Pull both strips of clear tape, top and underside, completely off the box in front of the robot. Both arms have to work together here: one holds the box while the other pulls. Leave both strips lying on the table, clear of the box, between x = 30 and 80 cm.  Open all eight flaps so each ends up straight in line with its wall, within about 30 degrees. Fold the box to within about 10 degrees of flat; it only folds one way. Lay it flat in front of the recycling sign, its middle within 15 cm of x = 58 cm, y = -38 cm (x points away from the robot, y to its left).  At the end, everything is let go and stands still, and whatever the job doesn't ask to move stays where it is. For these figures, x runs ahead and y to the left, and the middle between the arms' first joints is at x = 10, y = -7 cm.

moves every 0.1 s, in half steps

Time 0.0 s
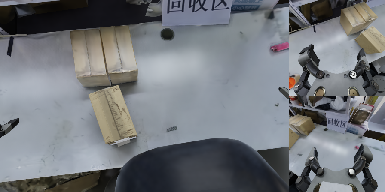C578 R616675303454527585588499548121e604698195 L397672276524559577596499471121e413680167

R451514502497492495487 L537528488504512499479
R402530502491484490488 L573558476509524495479
R374536501490480490480e491498470 L588576470508526491467e555508440
R374534501490482490487e502492466 L588574470508526491477e547496439
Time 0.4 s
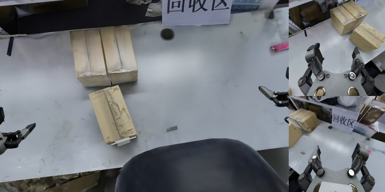C578 R598681303449534579583497556102e601699192 L411682273538552576590500456088e421682161

R375538497490480490480 L589578466505528493466
R375536497490478490486 L589576468505526493477
R374534499490480490480e510496502 L588572470507526493467
R374530501491480490486e519494509 L588572470508528491477e440398421
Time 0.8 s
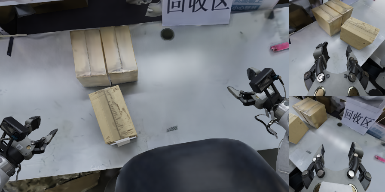C578 R574688304442544569575495566078e601698192 L427695268552545572581500441048e427680153

R375536497492478488480 L599588456505534495466e421390438
R374532499491478490486 L612600448505538493477e439420467
R374528501491480492480 L619602447508540491466e459456493
R374528501491480490486e504504558 L614598449506538491477e478490510
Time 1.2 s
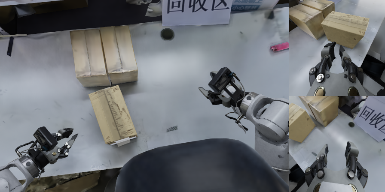C578 R549696304437553557565495576053e600700199 L446711261569539561566502425005e417668147

R374532501490480490480e505502566 L566558469501522494489
R376534499492478488486 L520516491
R376532501491478490480 Le464470506
R376530501489480492487 Le454460506
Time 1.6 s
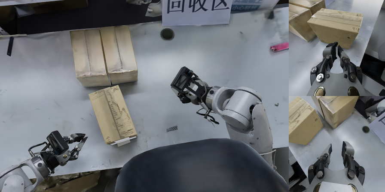C578 R525704304435562544553496585029e597701213 L451715259573537558562502421000e414666148

R376528503491480490480e463498585 L503504492
R374528503491480490486e461492585 L503502496
R378532503492480488480 Le461464512
R376530501491480490487 Le449450516
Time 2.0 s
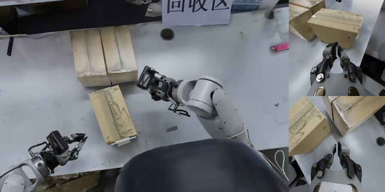C578 R504710304435569532543498590005e588700227 L451715260573537558562502421000e410663149

R423514499495488495500 L503506492
R472500499e492492521
Re509496510
hold
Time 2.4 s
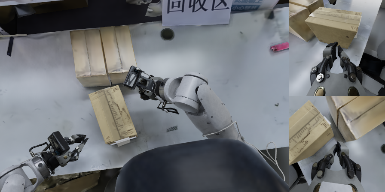C578 R494711304435571527538499593000e583699233 L452715259573538557561501421000e407660150

hold
hold
hold
hold
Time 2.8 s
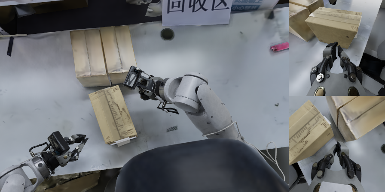C578 R494712304435571527538499593000e583699233 L452716259573537557561501421000e406659151

hold
hold
R475518490 L530506501
R451536479 L563514501
R440532471 L568508504e494506511
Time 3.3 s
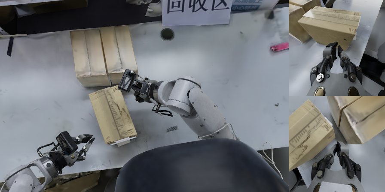C578 R488716302435571528538499592000e581699232 L459718259573538557562501421000e407661151

R446516474 L557502510e489504518
R462502487500496502500 L542500503500500500500
R474498498500490502500e500490526 L533496497
R480498509500486500500e504484537 L529496495500496500500
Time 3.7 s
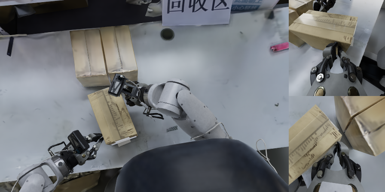C578 R481717300433571524534500594000e578699234 L467718260572538558562501422000e407662152

R484500513502484498500 L532498493500494500500
R480500511500482498500 L538498492500494500500
R475498506500480500500 L540498493500494500500
R471496503500478500500 L541496495500494498500
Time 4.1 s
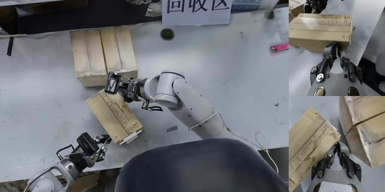C578 R477717301431571515521500598000e576695241 L474718258569538561566502425000e411663149

R471498503500478500500 L543498497500492498500
R469496501502478500500e489476539 L545498500500492498500
R470496497502478500500e490476537 L546496502500492498500
R474498496502476500500 L543494507500492500500
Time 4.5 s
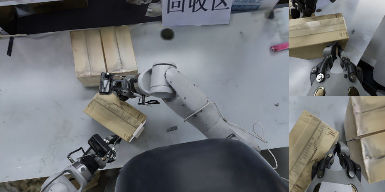C578 R471717301429571504505499600000e573691248 L482718258565539565571501429000e416667147

R474500496500476500500 L545494510500492498500
R475498494500478500500 L542494513502494498500
R475496492500480500500 L538494513502494498500
R477498490500482500500e493472531 L534494516502494498500
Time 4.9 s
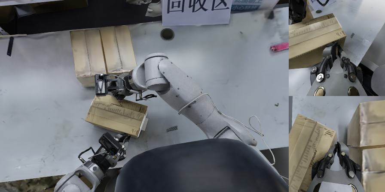C578 R466717299429570493490500599000e570687253 L489718260562538569574501433000e421671146

R479498490500482500500e496470534 L532496516500494498500
R491502494502484498500 L526496517500494500500
R490500496502486498500 L522496514
R491494503500492500500 L512490502
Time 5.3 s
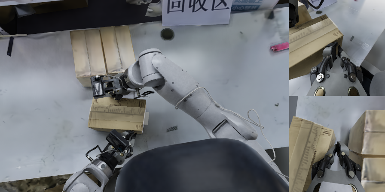C578 R464717298431571486480499598000e569683257 L494718263560538570576501435000e425675147

R496488513e504474525 L502488490
R511466508499514508500e539496509 L476474510511512520514
R530448503500528510500 L451462538517526541507
R539444486501530516500 L438452528524532549505
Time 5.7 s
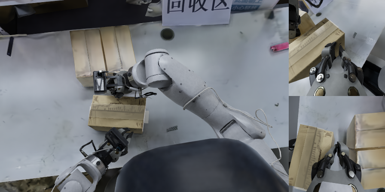C578 R467709299425566495492499600000e576683256 L489713265561544566566519427006e418672151

R542446481501530518500 L441454502524532549500
R555464475502532514500 L441476488536534539506
R564476472502534513500 L439486490549536525506
R571488465502534513500 L429514486549534521510
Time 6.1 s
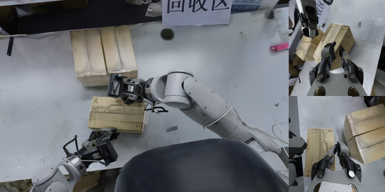C578 R477701295420558515517499598000e590691244 L478707263567538564539555426011e405661154

R573492462502534513500 L429520490552536517507
R576496458502532513500 L429526486552536517511
R576496458502532513500e566520389 L427526486554536517508
R547502472501520506500e537512427 L428524482554536515511
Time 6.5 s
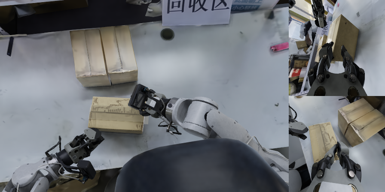C578 R491700289421551534539499592000e603696227 L464710259581521555513585449024e400657158

R515504484 L430522482554536515507
L433522489554536515510
L434520497556536516507
L440520520547530512508
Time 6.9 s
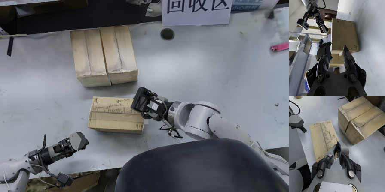C578 R492700288421550535540500591000e604696225 L451714255592511537495599485035e399663167

L448522542539524509505
L462518567522512504500
L474518583506500501500e500526583
L483518588e499520587
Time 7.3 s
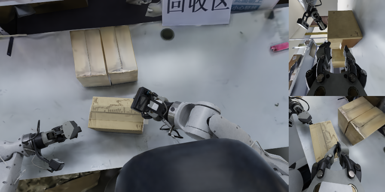C578 R492700288421550535541500591000e604696224 L444719267594509532492600498038e400672182

L485522589
L494510558
L500500522
hold
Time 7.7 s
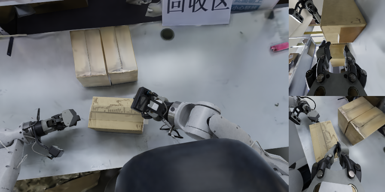C578 R492700288421550535541499591000e604696224 L442721276594509532491600499038e402675192

hold
hold
R496508499500496500500 L512502502
R492516499 L521502506
R492524501498496500500 L524502504500498500500
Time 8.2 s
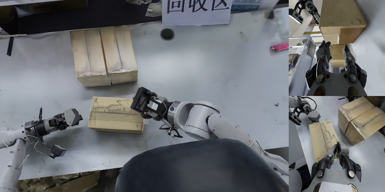C578 R492701288420550534539499592000e604696224 L445721277594509532491600499038e402676192

R492522499500494500500 L522502504e488488498
R492518497 L520504501e487484502
R494514497498496498500 L512502500
R494514497 L512500502
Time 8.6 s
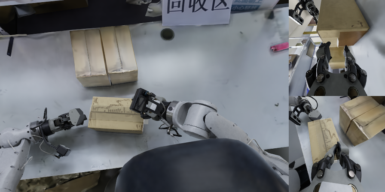C578 R491704288420550532537499593000e604696224 L448722277594509533491600498038e401674192

R496508499 L511498504500498500500
R496508497 L511500504
R496508497 L512502502e491490505
R499510496 L512500502e491488507
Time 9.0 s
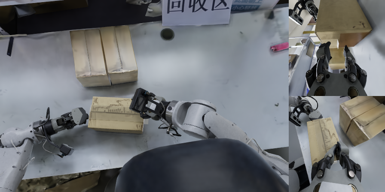C578 R490705288420550532537499593000e604696225 L451722278594509534491600498038e400674192

R499510496 L510500502
R499512496 L510500504
R499512496 L508498503
R499512496 L508498503
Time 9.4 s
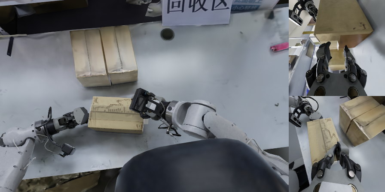C578 R490705289419550533537499593000e604696224 L452722278594509534491600498038e400673193

R499512496 L510500504
R499512494 L511500504
R499510494 L511498504e495494505
R499510494 L511498506e495492507
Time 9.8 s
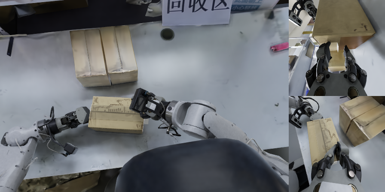C578 R490705289419550533537499593000e604696224 L454722279594509534491600498039e400673193

R499510494 L510500504
R499510496 L508498503
R499508496 L506498501502500498461
R501508496 L506498501502500498461
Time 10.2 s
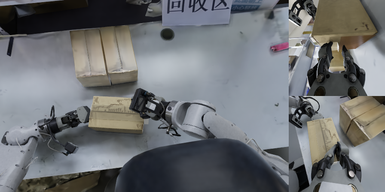C578 R490706289419550532537499593000e604696224 L454722280594509534491600499017e400673194

R501508496 L506500499500500500473
R501508496 L504500499500500500492
R501508496
R501508496
R501508496
R501508496
R501508496
R501508496
R501508496
R501508496
R501508496
R501508496
R501508496
R501508496
R501508496
R501508496
R501508496
R501508496
R501508496 L494500501499500516496
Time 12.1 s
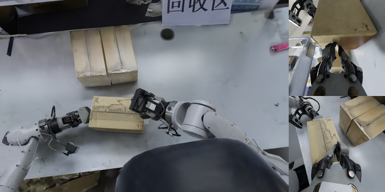C578 R490706288419550532537499593000e604696224 L455722280593511534489599499005e399672193

R501506496 L486500500501500531496
R501506496 L482496499504500537495
R501506496 L480494499504500537495
R501506496 L482492499502500537495
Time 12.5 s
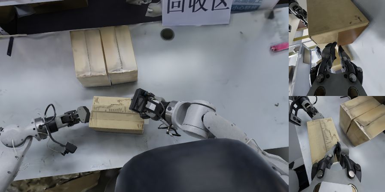C578 R490706288419550532537499593000e604696224 L452722280587533535464593501005e393662190

R501506496 L482490499502500537495
R501506496 L482482499502502535495
R501506496 L484474499502502535495
R500506498 L490478500502500523495
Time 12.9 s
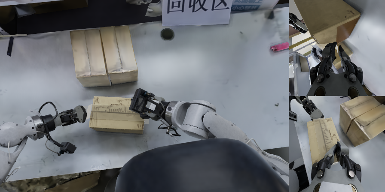C578 R490706288419550532537499593000e604696224 L449719280577553535443582502005e388650189

R500506498 L492478501503500519495
R500506498 L490478500502500525495
R501506496 L492474501502502523495
R501506496 L494472501502502523495
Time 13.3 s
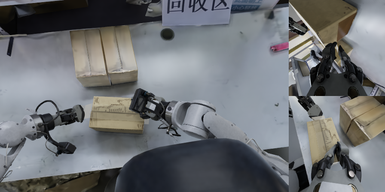C578 R490706288419550532537499593000e604696224 L448716280567565536430572502005e386642188

R500506498 L491470503504500527495
R500506498 L493468503504500525495
R500506498 L496468501502500523496
R500506498 L495468503504500523496
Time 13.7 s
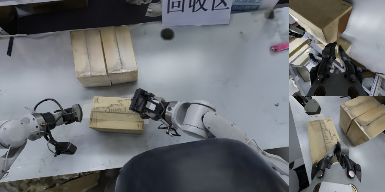C578 R490706288419550532537499593000e604696224 L447711280555575537419558503004e385635188

R500506498 L495466503504502525496
R500506498 L497466504502500525496
R502506498 L499466504504500523496
R502506498 L501466504504502523497
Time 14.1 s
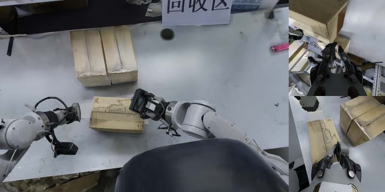C578 R490706288419550532536499593000e604696224 L446705280541583538409542504003e384633189

R502506498 L499476504502500514497
R502506498 L505474505504500513497
R502506498 L502472502503500519498
R502506498 L508466503503500521498
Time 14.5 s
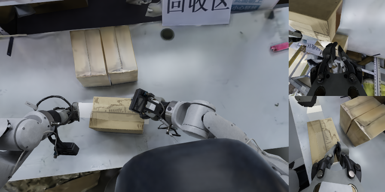C578 R490706288419550532536499593000e604696224 L447701279529588538405530504002e385636190

R502506498 L505474505504500515498
R502506498 L511476506e500496512
R502506498 L512476502e498490510
R502506498 L512472502
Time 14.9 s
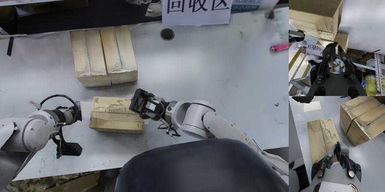C578 R490706288419550532536499593000e604696224 L450696279526588539403526505002e385638193

R502506498 L511472504
R502506498 L510478504
R502506498 L505478505
R502506498 L503476505e497482506
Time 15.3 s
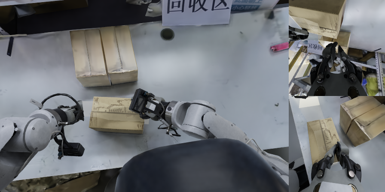C578 R490706288419550532536499593000e604696224 L452692279526588539404526505001e385638195

R502506498 L501476504e497478506
R502506498 L491478505
R502506498 L487480506
R502506498 L485482506
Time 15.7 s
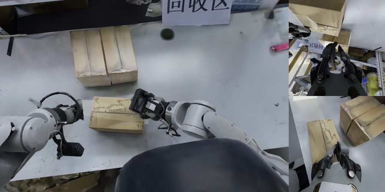C578 R490706288419550532536499593000e604696224 L452689279526588539404526506001e385636195

R502506498 L485482506
R502506498 L485484504
R502506498 L489488504
R502506498 L487490506
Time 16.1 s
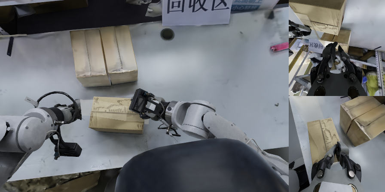C578 R490706288419550532536499593000e604696224 L452687279526588539404526506001e384634195

R502506498 L485488506e499480496
R502506498 L483488507e499478494
R502506498 L483488507
R502506498 L485488506
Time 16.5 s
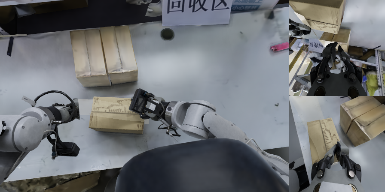C578 R490706288419550532536499593000e604696224 L450685279526588539404526506001e384632194

R502506498 L483488505
R502506498 L483488505
R502506498 L483488507
R502508498 L482488509
